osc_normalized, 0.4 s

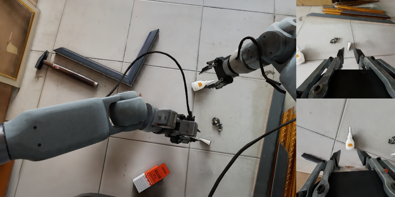R 493 -152 57, -9 38 -92, -88 -46 -10, 54. L 286 -149 72, -7 -75 -66, -100 4 6, 28. Camera 248 0 737, 20 6 -98, 17 -99 -2

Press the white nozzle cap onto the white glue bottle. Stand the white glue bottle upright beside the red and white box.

[-0.001, -0.006, -0.003, -0.004, 0.001, 0.005, -0.07, -0.046, -0.146, -0.042, 0.010, -0.062, -0.172, 0.47]
